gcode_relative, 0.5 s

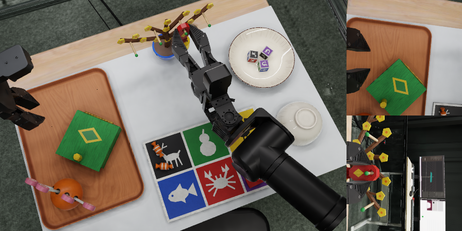R 560 9 137, 92 38 -13, 38 -92 0, 28. L 364 353 137, 7 -16 -98, -91 -42 0, 32. Camera 150 39 877, 26 0 -96, -1 -100 0

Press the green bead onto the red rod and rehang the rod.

T1 G91 G1 X-0.6 Y0.6 Z-0.1 A-0.1 B0.0 C0.0 S0.0
T2 G91 G1 X0.0 Y0.0 Z0.0 A0.0 B0.0 C0.0 S31.4
